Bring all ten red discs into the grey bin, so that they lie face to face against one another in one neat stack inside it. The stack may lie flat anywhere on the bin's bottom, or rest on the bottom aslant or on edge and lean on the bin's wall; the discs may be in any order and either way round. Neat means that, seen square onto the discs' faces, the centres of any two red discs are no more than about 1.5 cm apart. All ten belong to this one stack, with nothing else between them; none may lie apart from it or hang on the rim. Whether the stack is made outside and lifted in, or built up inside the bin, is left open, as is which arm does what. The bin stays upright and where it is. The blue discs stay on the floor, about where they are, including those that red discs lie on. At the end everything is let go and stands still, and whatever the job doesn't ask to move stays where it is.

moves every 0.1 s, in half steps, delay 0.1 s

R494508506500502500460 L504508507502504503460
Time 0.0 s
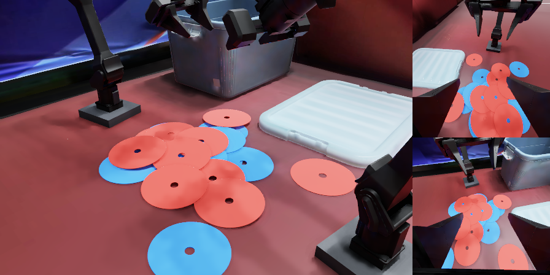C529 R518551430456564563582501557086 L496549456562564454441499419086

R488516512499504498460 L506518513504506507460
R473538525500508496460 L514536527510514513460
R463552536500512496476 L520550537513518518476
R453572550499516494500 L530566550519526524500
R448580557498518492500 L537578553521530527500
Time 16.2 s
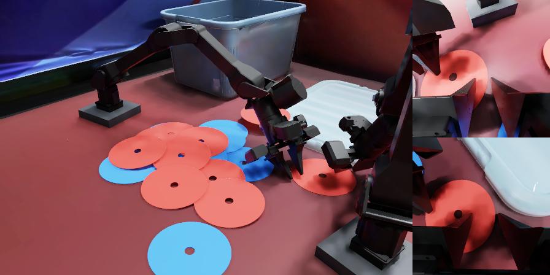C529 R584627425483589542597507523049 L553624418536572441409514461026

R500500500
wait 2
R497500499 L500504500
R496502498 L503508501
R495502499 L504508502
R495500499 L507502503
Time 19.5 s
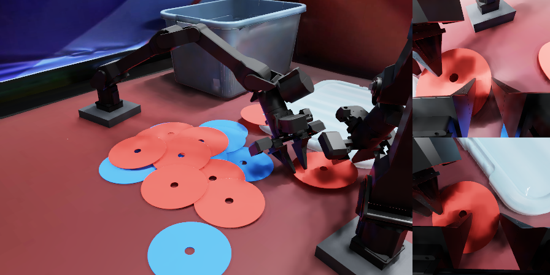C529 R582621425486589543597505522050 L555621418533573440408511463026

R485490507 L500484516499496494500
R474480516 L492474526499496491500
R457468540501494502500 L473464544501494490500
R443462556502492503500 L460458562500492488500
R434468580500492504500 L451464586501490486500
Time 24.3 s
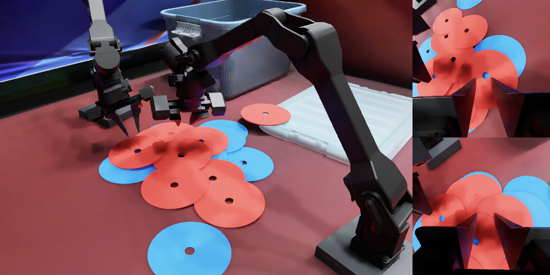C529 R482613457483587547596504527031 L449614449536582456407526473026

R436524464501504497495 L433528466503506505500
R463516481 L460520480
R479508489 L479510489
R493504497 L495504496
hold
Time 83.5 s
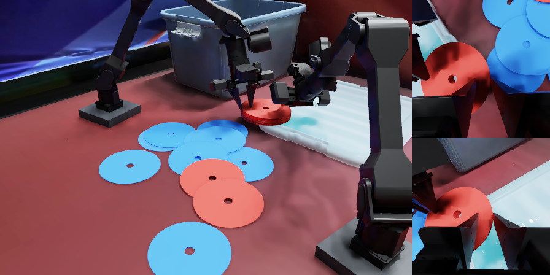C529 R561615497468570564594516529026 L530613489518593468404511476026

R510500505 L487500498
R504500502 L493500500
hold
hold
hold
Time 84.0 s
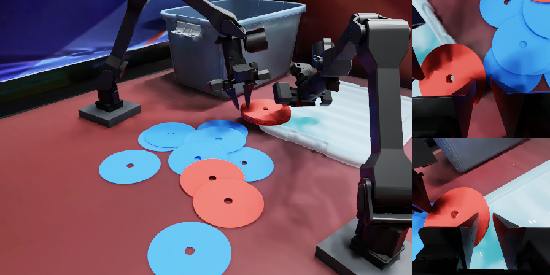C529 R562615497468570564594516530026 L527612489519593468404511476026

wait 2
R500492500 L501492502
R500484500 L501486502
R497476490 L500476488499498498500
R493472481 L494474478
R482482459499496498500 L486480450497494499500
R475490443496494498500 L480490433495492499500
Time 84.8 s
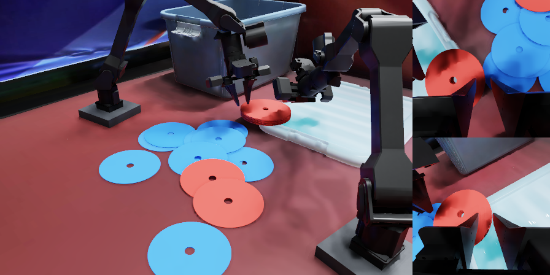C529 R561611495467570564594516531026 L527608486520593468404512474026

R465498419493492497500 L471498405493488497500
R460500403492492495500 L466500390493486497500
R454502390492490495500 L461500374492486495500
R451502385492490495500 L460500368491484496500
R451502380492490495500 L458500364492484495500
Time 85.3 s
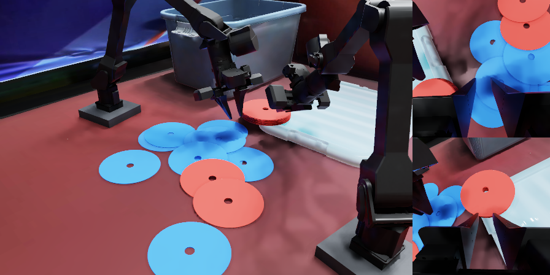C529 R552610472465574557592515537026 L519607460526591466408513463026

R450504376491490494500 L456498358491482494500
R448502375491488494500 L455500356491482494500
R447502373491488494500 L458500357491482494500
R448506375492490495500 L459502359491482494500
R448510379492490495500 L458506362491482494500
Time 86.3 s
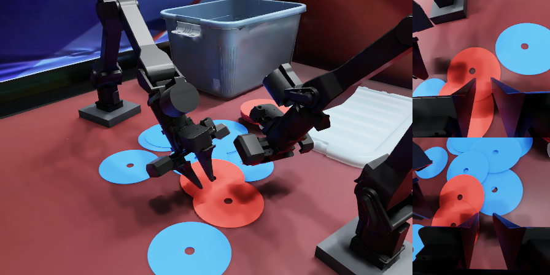C529 R527616414465584540585511551026 L498615394545583467423518439026

R483528461497496499500 L489530455498494497500
R493516481 L494514478
R499506494 L499504491
hold
hold
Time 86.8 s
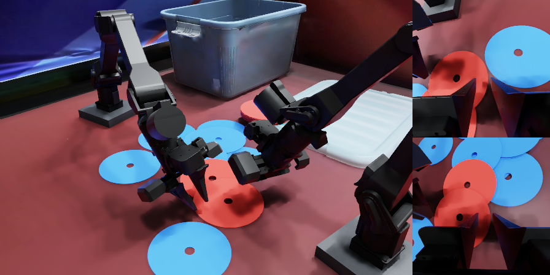C529 R524621407464585538584512553026 L496620387548582468426519436026

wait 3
R500502500 L500504500
R500508500 L500504500
R500508500 L498508501
R502510499 L500510500
R502510499 L500508500
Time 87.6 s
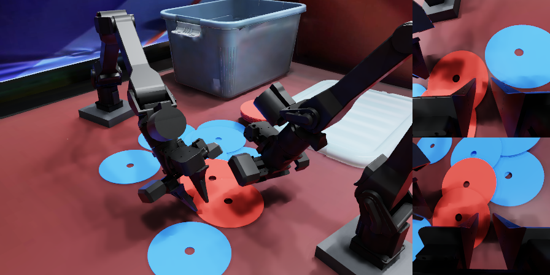C529 R525622407464585538584512553026 L496621387548582468426519436026

R502510499 L500506500
R501508502 L500506500
R503510501 L502506499
R502508499 L502506499
R502506499 L500506500
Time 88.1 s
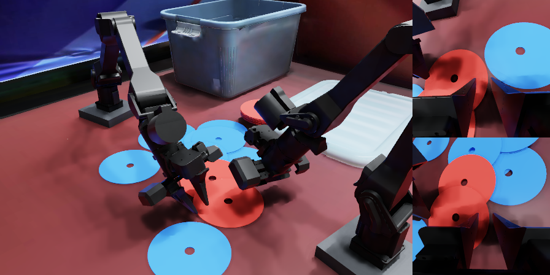C529 R525624407464585538584511553026 L496623387548582468426519436026

R500506500 L499506498
R500508500 L500506500
R500508500 L501508502
R500508500 L501508502
R502508499 L498508501
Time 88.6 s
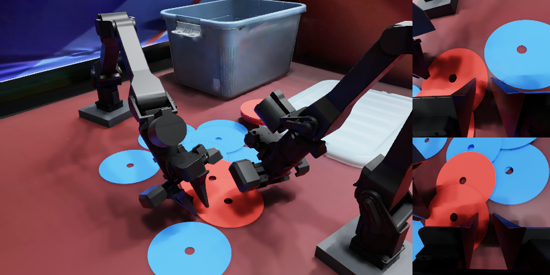C529 R525626408465585538584511553026 L496624387548582468426519436026

R500506500 L500508500
R500506500 L498510501
R500504500 L501504502
R500500500 L500500500
hold
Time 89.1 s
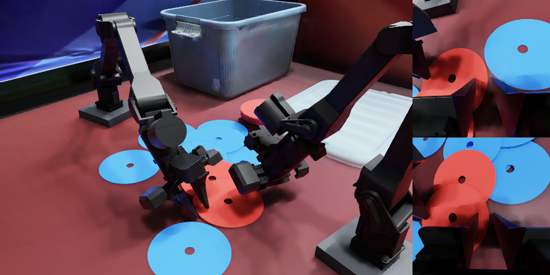C529 R525627408464585539584511553026 L497625386549581468426519435026

R500498500
R502498499
hold
hold
hold
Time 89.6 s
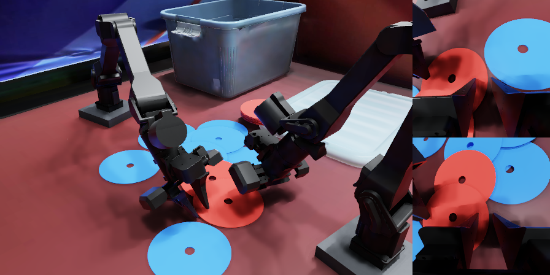C529 R525627408464585539584511553026 L497625386548582468426519435026

L503500501
R499502498 L502504503
R496500498 L502504503
R495500496 L506502506
R495500496 L506502506
R492502495 L507502508
R489500493 L508502509
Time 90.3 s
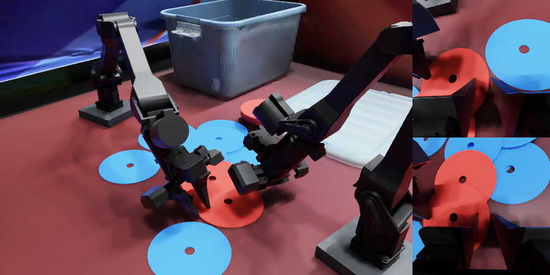C529 R525627407465585539584511552026 L497625387548581468426518435026

R488498491 L512504512
R488496491 L512500512
R489494493 L510496513
R491482494 L509486511
R492470498 L509472506
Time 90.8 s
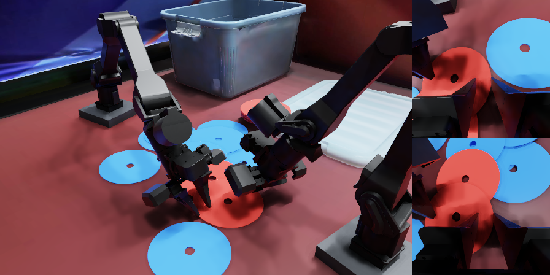C529 R523626406467586540585509552027 L498624388546582466424517437026

R493468500 L509468506
R493472500 L510468505
R495482499 L508480505
R493492497 L510490505
R493496500 L510498505
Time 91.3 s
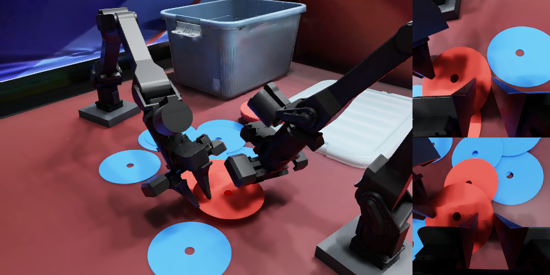C529 R523621406467586540585509551027 L498619388546582467424517437026

R495498499 L509498506
R492498498 L510498508
R492498498 L509496506
R495498499 L508496505
R495496499 L510496505
R495498499 L510496505
R495496499 L510498505
R493498497 L509496504
R496484509 L515484517
R502472520500500500500 L518470529500498496500
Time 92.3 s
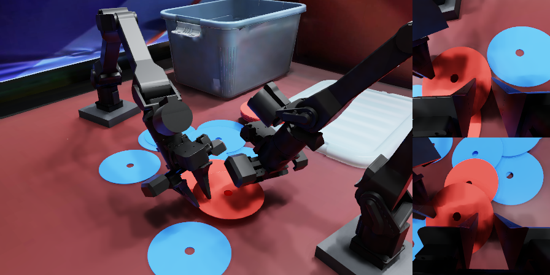C529 R523621406467586540585509551027 L498619388546582467424517437026

R511452545501502502500 L526454554501500495500
R518440564500502504500 L533444574501502495500
R526438589500504504500 L542440601501504495500
R533442604500504504500 L545444617500504493500
R538460617499504503500 L549464631500504493500
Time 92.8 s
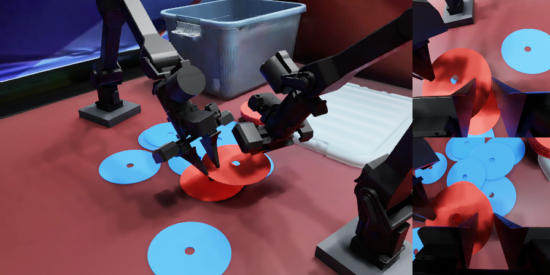C529 R529609422468585541587510548027 L503607404546581465422518440026

R540476623499504503500 L552482639500504493500
R541490629500504504500 L552494644501504495500
R540494632500504504500 L554496647503504493500
R540496632498504504500 L554498647503504493500
R540494632498504504500 L553496646503504493500
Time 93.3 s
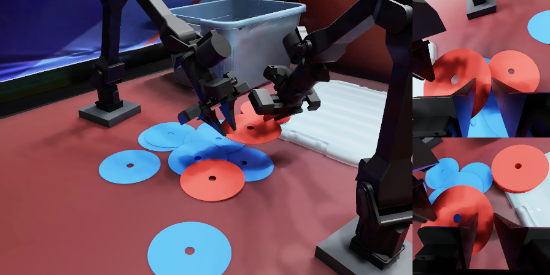C529 R541605454469585543590511542027 L515604438547580462420520444026

R540498628498502504500 L552500644503504493500
R538502624499502503500 L551502642503502493500
R534514618498502501500 L547512631504500495500
R530524611497502502500 L546520622504500495500
R523532589 L538528601504500495500
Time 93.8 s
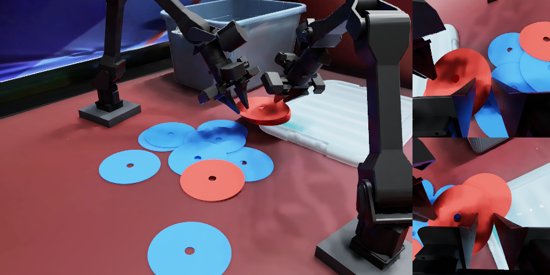C529 R554608486471586543592513537027 L526606471547579460419522446026

R518532573 L533528585503502493500
R511526549498498501500 L518520552
R509518534 L509514530
R509510518 L496504505
R514504512 L487500494
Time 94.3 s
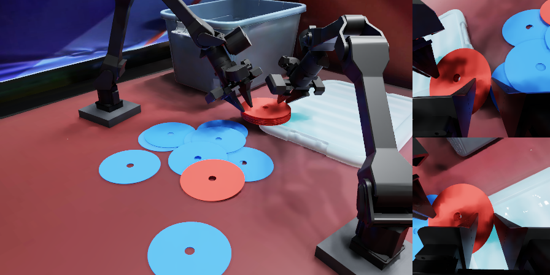C529 R559615500470586541592515537027 L531612486549578461419525447026

R512500509 L485498490
R509500506 L489500490
R505500504 L496500498
L500498500
hold
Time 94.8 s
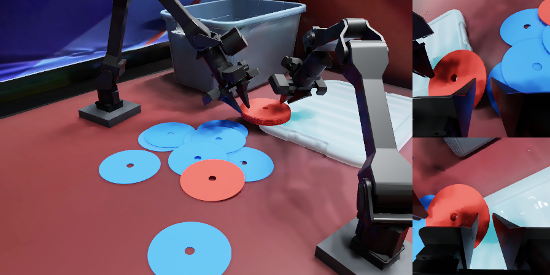C529 R561615501469586540591516538026 L529612485550578462419526447026

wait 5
R500492500 L502490499
R500486500 L500484500
R493478488 L494478490
R487474478 L487476478
R473482451500502500500 L473484451499500503500
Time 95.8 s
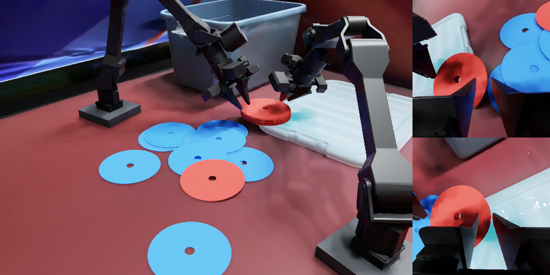C529 R560612500468586540591516538026 L528608483551577462420527447026

R462490430 L461494432
R447498406502502499500 L447502408500502504500
R441498391501502497500 L440502394498502504500
R435502381501504497500 L434502383498502504500
R433500377 L430504381499504505500
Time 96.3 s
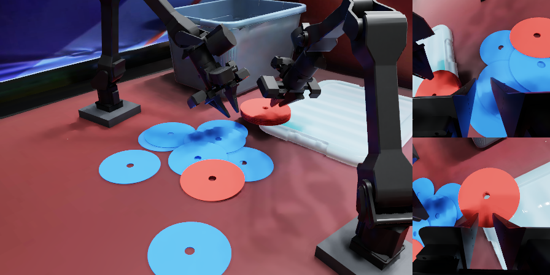C529 R548609479470586541592514537026 L517607463548579461418524448026

R432502375503502498500 L431506378
R432502373 L430506376499502503500
R432514375502502496500 L430518376498502504500
R434524379 L433528382498502504500
R439536387 L440538389498502504500
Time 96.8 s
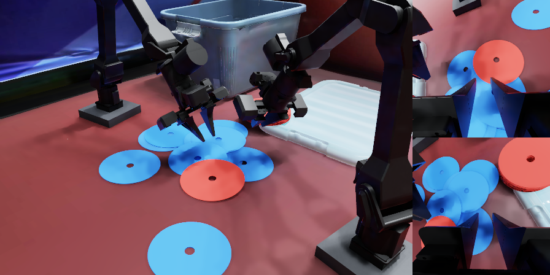C529 R531610448473586543592511537026 L499609432545580460416522450026

R442540393502502499500 L442544397
R454538416 L456542419499500503500
R464536433501502497500 L463540436
R481522465 L483526464
R491512482 L490514483501502502500
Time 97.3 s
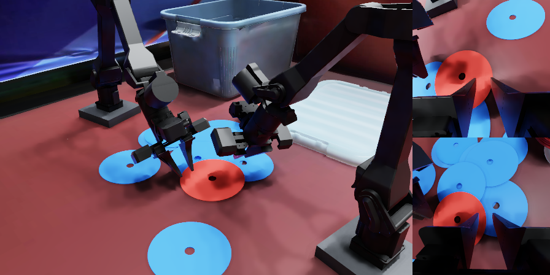C529 R519619426475586545593508536026 L487619411543580459415521451026

R500504496 L500504496
hold
hold
hold
hold
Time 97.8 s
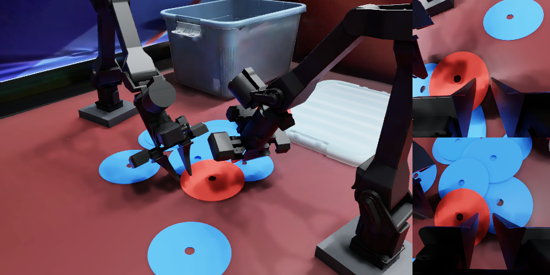C529 R518620425475586545593508536026 L487620410543581459415520451026

R503504501 L500504500
R503506501 L500506500
R503510501 L500508500
R503510501502502499500 L500508500
R500510500 L500510500
R500510500 L500510500
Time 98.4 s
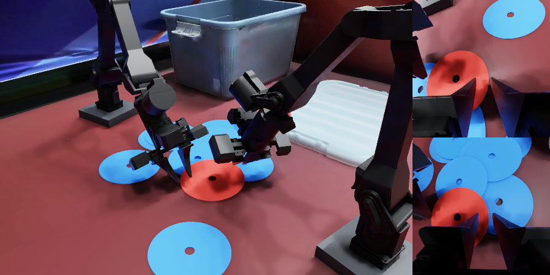C529 R519621425476586546593508535026 L487621410543581459415520452026

R500508500 L500510500
R502510499 L498512501
R502510499 L498512501
R500506500 L499508503
R500504500 L499506503
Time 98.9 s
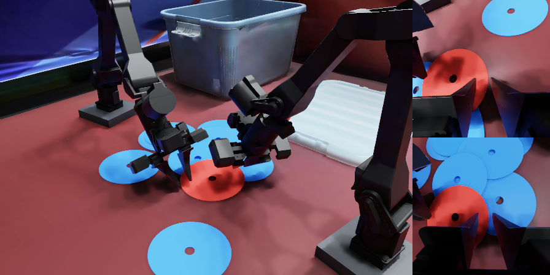C529 R519623425476586546593507535026 L487624410542581459415520452026

R500506500 L499508503
R500508500 L500508500
R500508500 L500510500
R500506500 L500508500
R500500500 L500500500
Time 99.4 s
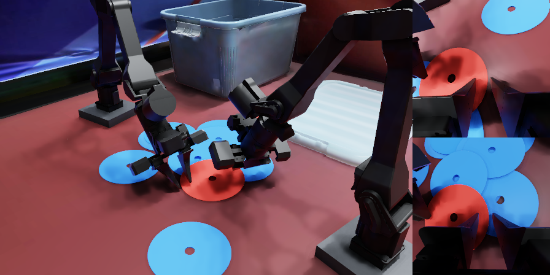C529 R519625425476586546593507535026 L487625410543581459415520452026

R500500500 L500500500
hold
hold
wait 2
R497500499 L501504502
R499504498 L503504501
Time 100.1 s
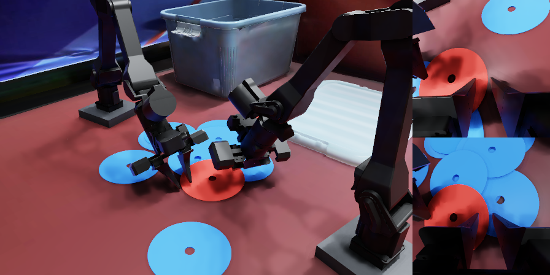C529 R519625425476586546593507535026 L487625410543581459415520452026

R497504499 L504504502
R495502499 L505502504
R493502497 L506502506
R493500497 L509502506
R491500496 L510502508
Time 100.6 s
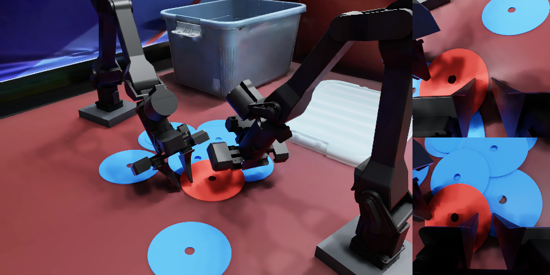C529 R518626424476586546593507535026 L487625410542581458415520452026

R487498494 L513502511
R487496494 L513500511
R487494494 L512496512
R489482497 L511482510
R492470498 L510472508
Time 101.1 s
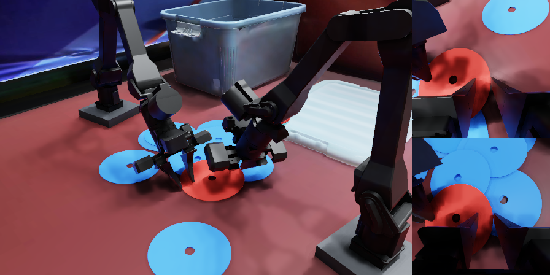C529 R517625424479586547594505533027 L488625410540581457413518454026

R492468498 L510468505
R492474495 L509468504
R493484497 L509480504
R493494497 L510490505
R493498497 L510496505
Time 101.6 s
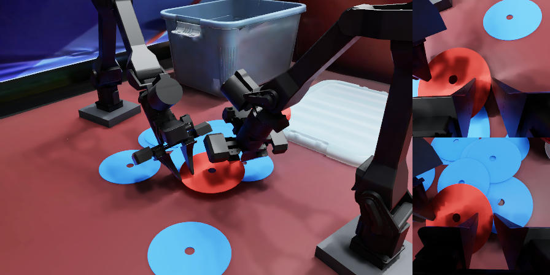C529 R517620424479586547594505533027 L488619411539582458413518454026

R492498495 L510496505
R491498496 L510496505
R492498495 L510496505
R493498497 L510496505
R492498498 L510496505
R492498498 L510496505
R492498495 L508496505
R491498496 L510496505
R500488507 L515484517
R505474520 L522472529500496496500
R519458547500498504500 L538458554500494493500
R530450566501498506500 L548450576501494495500
R543450591501498506500 L561450601500492496500
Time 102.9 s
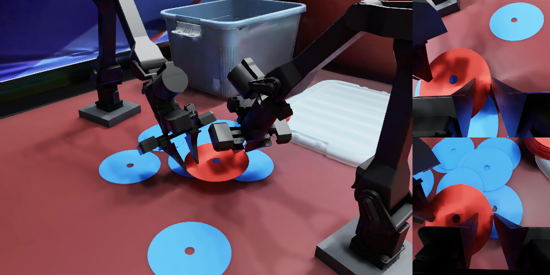C529 R521614431479586547595506532027 L492614417541581458414519453026

R551456603501498506500 L568456616500492496500
R557476613501498506500 L572474627501492495500
R557492617499496505500 L574488630503494493500
R558498619499496505500 L576496634503494493500
R559498621496496505500 L578494633501496495500
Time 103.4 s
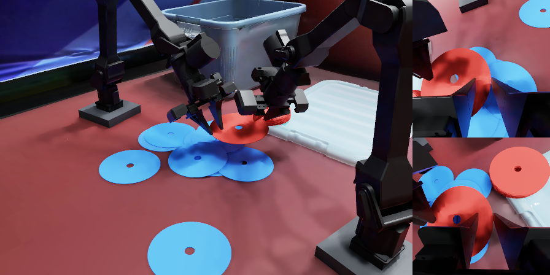C529 R536608459476584548595509531027 L508607445544580459416520449026

R557500617496496505500 L574494630501496495500
R556500616493496504500 L574492626503496493500
R550500605495496503500 L569492617503498493500
R546500599495496503500 L566494609504498495500
R532510576495494503500 L553500587
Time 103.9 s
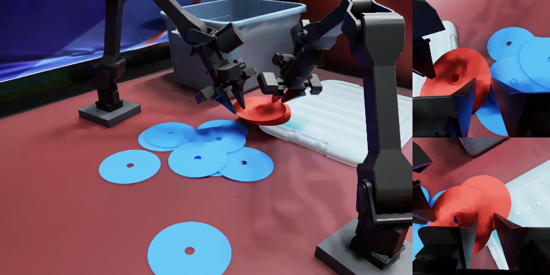C529 R553608489474585545594512531027 L525607475547579460418522448026

R523516561495494503500 L542508570
R505522532495496503500 L525514541
R494522513 L516514523
R492520502 L503512505
R499514503 L496508500
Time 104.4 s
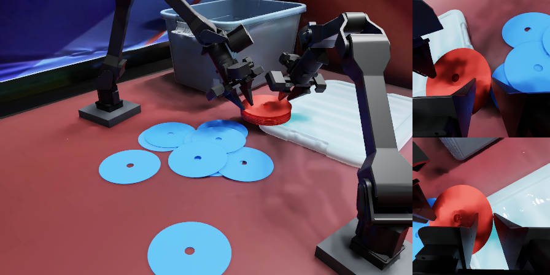C529 R560613500473586542594514532027 L531611486547579460418522447026

R507508503 L489500493
R513504506 L485498490
R510502505 L488498491
R507500503 L492500495
hold
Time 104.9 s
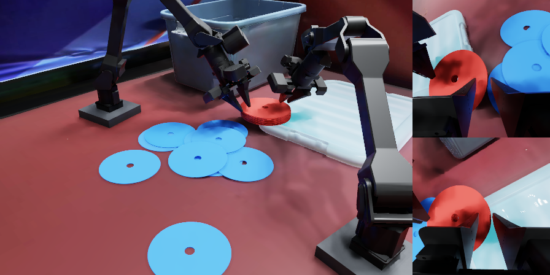C529 R561614501470586541593516533026 L529611485549578462419525447026

hold
hold
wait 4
R501494490 L495498503506504494508
R502486480 L492498507511508491508
R504472460 L491504517523516484523
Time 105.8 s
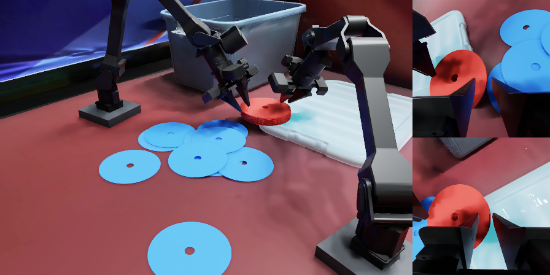C529 R561614499470586541593517533026 L528611485551578463419528448031

R505460446 L494506525531522479517
R506456433 L496510533538528474527
R503456428 L502510534541530471517
R503466423 L505510532542532470523
R504474422 L509512530544532469511
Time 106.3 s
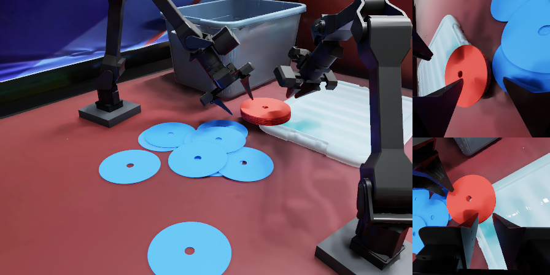C529 R562603485470586541593516534026 L527613492559575472420556480075

R504488430 L513512525541528471509
R506496436 L512514521537526475500
R504500453 L522512510526518482500
R502500468 L531512500518514487500
R501498486 L538510493509506495500
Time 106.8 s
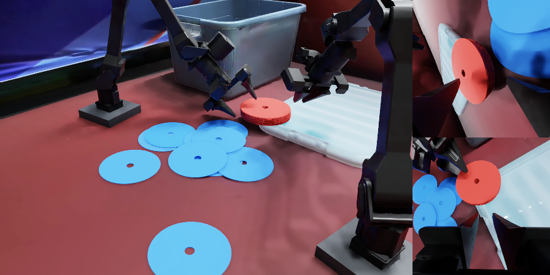C529 R563601470470586541593516534026 L531616496570568478433573516086

R499500494 L541504491
L536500490
L529500490
L517502494
L509500499
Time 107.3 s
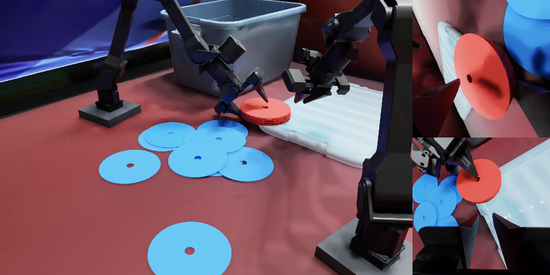C529 R563601469470586541593516534026 L540617494570568479435573518086

L501496502500500496495
L497490502498500492495
L494478501495500484486
L492468502494500478490
L495464503492500475481
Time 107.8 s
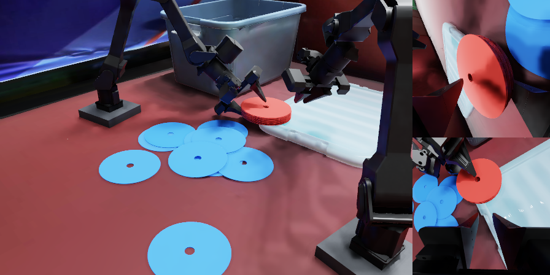C529 R563600469470586541593516534026 L539615494574563478439578517068

L498462501492500472491
L500466500493500474479
L502468499493500476495
L502476499494500483488
L502482499496500486500
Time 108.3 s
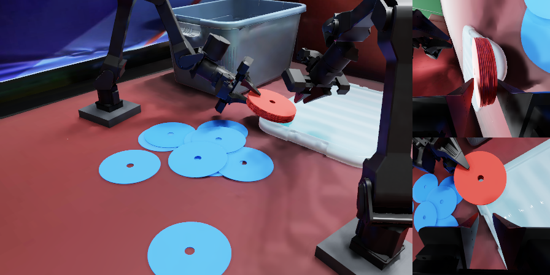C529 R563600468470586541593516534026 L539607495586544475457590511038

L500498500499502494460
L498506501499502498468
L500504500499500498477
L500500500500500500481
L498500501501500502481
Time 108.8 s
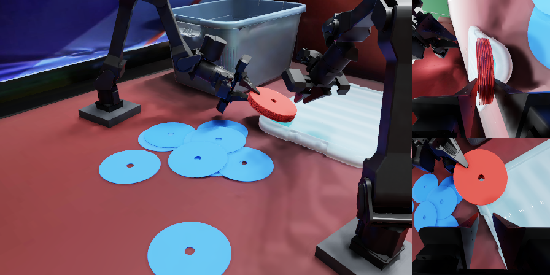C529 R563600468470586541593516534026 L539606495588539474462592510020

L498502501500500500481
hold
hold
hold
hold
